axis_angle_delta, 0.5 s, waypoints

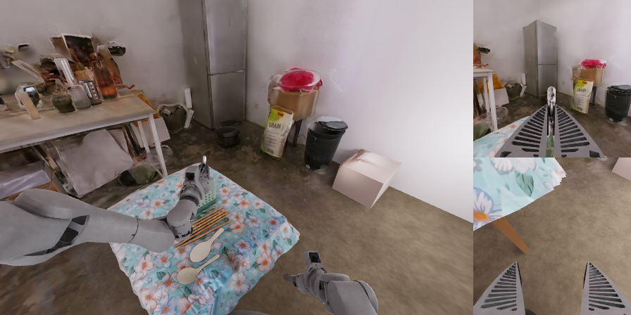R 438 -235 -124, 51 -1 -86, -2 -100 0, 119. L 753 179 214, 99 -7 -8, -7 -100 0, 10. Base. Camera 40 27 721, 84 0 -54, 0 -100 0

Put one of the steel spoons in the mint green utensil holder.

right position: 0.0 0.0 0.0; rotation: -0.02 1.00 -0.02 0.1
left position: 0.0 0.0 -1.5; rotation: -0.81 -0.49 0.33 0.7; gripper: 0.0
